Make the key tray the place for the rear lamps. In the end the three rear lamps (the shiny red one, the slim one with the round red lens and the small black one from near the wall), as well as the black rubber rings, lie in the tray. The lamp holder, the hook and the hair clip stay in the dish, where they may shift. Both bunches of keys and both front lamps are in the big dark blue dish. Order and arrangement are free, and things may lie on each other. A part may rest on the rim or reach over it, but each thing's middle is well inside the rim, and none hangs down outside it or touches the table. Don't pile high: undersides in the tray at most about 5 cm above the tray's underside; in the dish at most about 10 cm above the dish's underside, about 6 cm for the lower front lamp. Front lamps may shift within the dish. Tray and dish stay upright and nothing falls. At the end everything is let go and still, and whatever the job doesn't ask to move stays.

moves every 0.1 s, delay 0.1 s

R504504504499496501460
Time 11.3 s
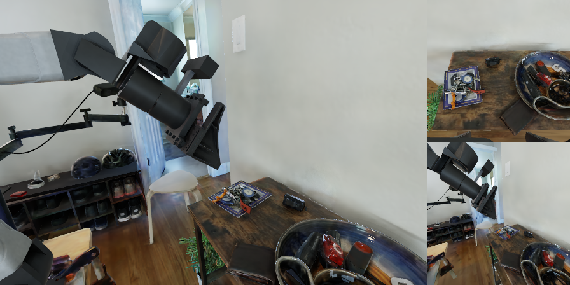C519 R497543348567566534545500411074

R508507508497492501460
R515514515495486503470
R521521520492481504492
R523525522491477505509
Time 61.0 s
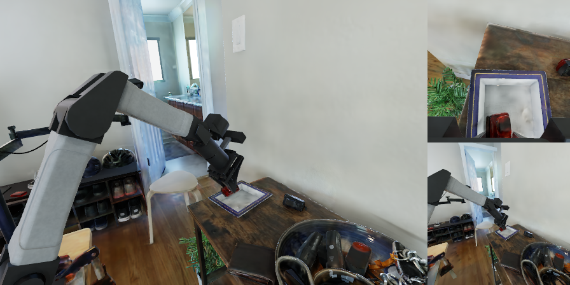C519 R509593400551580533562493422033

R497516501
R498510501
R500503500
R501498501
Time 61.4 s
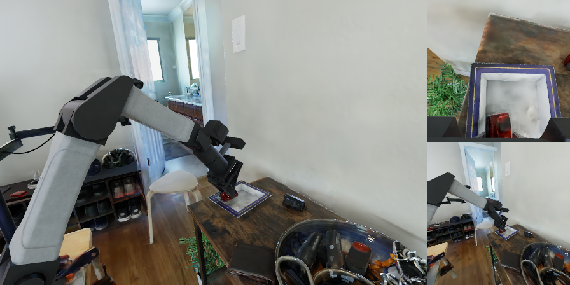C519 R508598400549581532562492422033

R502497501
R501498500
hold
hold
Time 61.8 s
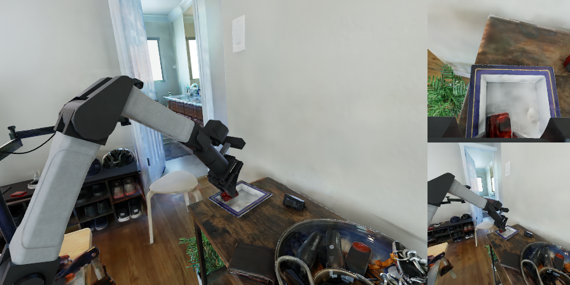C519 R508597400550581532562492422033

R500499499500500500514
R500499499500500501514
R500499499500500501514
hold
hold
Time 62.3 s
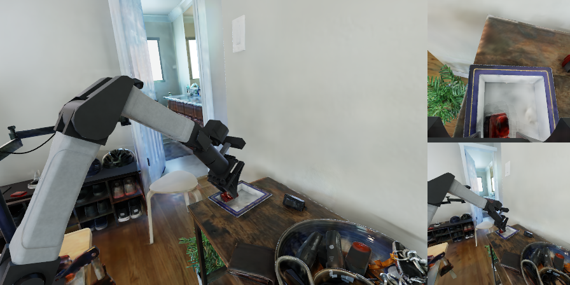C519 R508597400551580531562492422047

hold
hold
hold
R497487499
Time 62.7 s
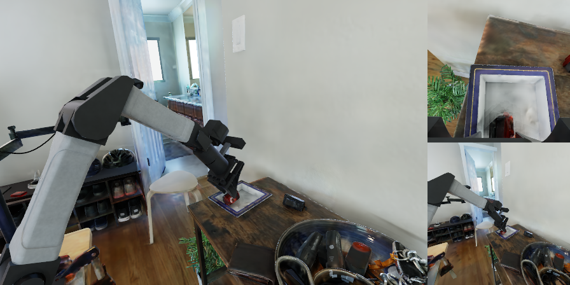C519 R508597400550580532562492422046

R496475498
R495457497
R495440497
R509434490504500497528
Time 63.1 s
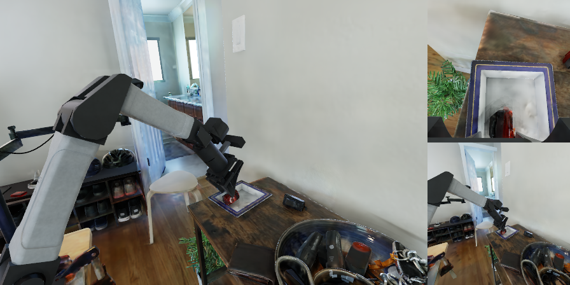C519 R506594399547583530562492422046

R522437484505500497528
R531460478504499498516
R539482471
R537497472500498500500
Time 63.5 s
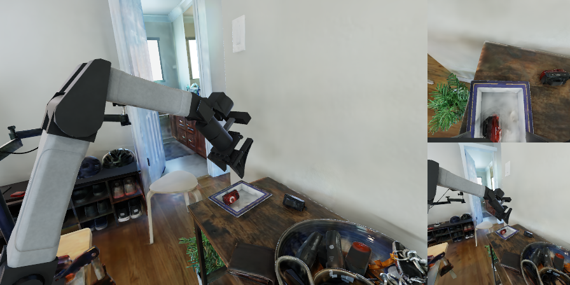C519 R514576396551579535561496421075

R536502477500496500500
R536507483501495500500
R536509484501495501500
R537509483501495500500
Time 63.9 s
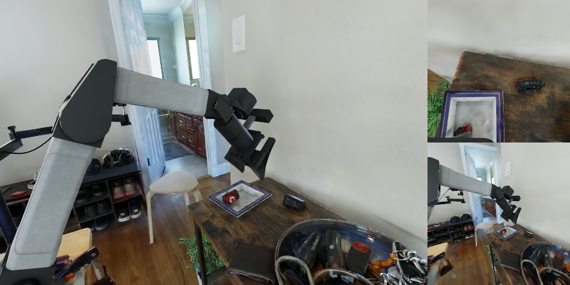C519 R527575388551578536560497420074

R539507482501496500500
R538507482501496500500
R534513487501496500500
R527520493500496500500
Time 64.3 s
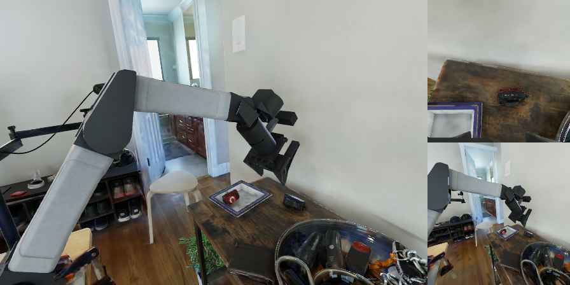C519 R539576383551577539561499421074

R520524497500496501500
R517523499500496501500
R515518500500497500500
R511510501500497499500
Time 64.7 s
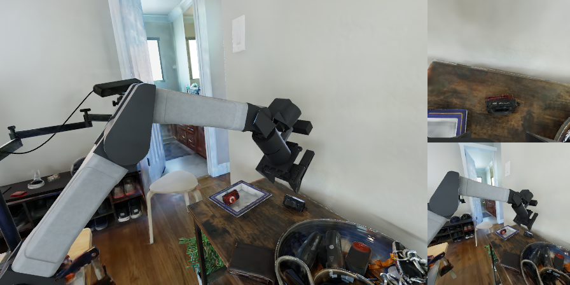C519 R547582380549577540562501422074

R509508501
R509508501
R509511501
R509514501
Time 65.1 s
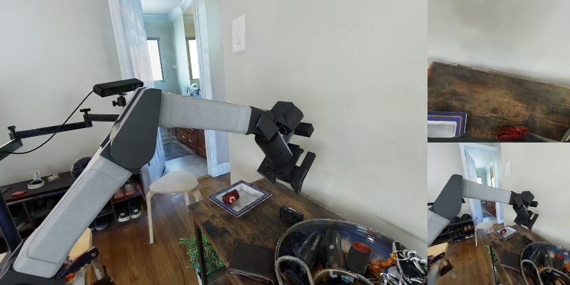C519 R548583381549577542563502423074

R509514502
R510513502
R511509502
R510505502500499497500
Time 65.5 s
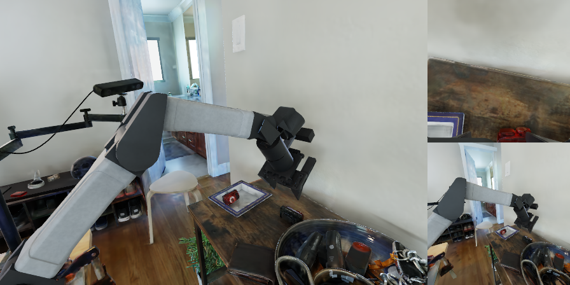C519 R548587381547578541563502423074

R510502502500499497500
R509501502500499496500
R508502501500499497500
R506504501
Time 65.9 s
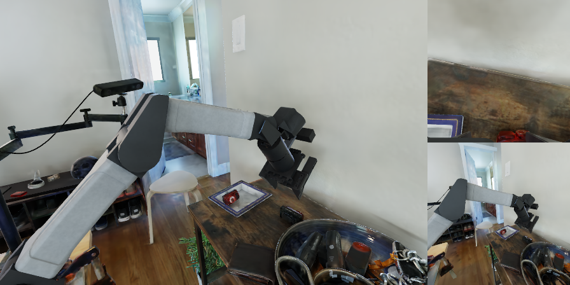C519 R549587381548577541563502423074

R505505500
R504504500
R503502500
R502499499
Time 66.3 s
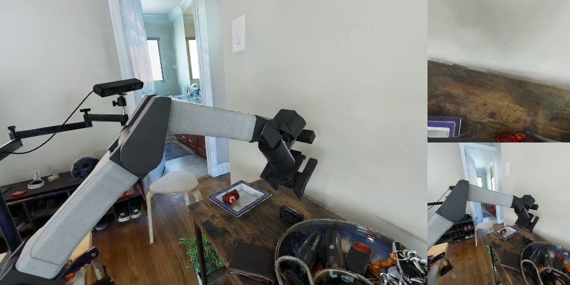C519 R550588382549577542564501423074

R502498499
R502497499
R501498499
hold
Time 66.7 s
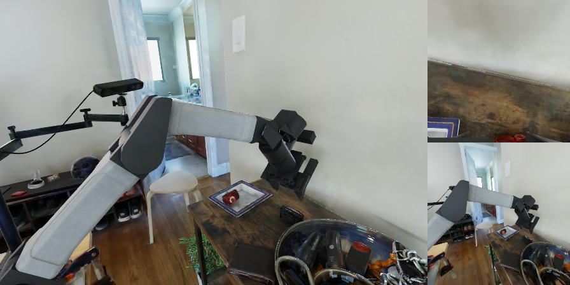C519 R550588382549577542564500423074

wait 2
R495498492498501503500
R490496484496501505500
R486495477494501507500
R484494475494501508500
R484491477494500507500
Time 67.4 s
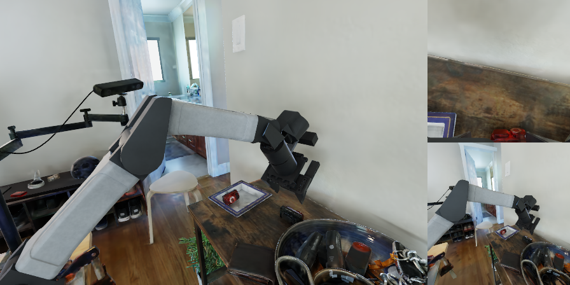C519 R549589378546580539564501423074

R486487482495500506500
R488485488496500503500
R490484491497500502500
R489486490497500502500
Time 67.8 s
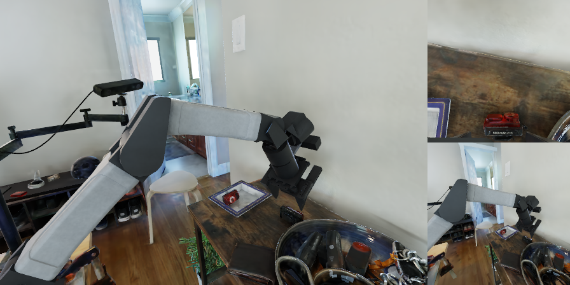C519 R547590373542584536563501423074

R489484489497500503500
R490483487497500502500
R491481487497500502500
R493482490
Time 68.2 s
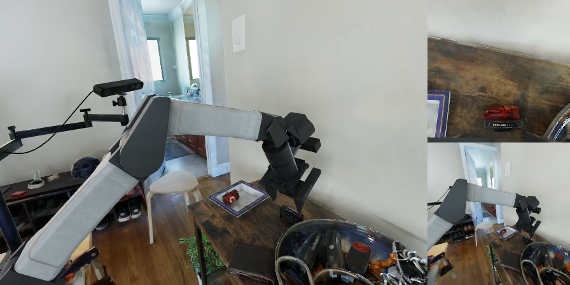C519 R545590371538586534564502423074

R494481493
R496482496
R496483497
R496482497
